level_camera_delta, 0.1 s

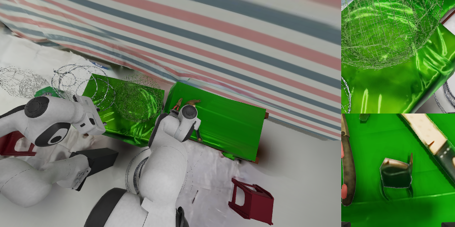R 87 805 124, 0 100 0, 87 0 -50, 72. L -369 629 122, 12 99 9, 50 1 -87, 77. Camera 900, 0 98 22, 100 0 0

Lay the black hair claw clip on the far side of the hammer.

R513521523499496500494 L500500500500500500501
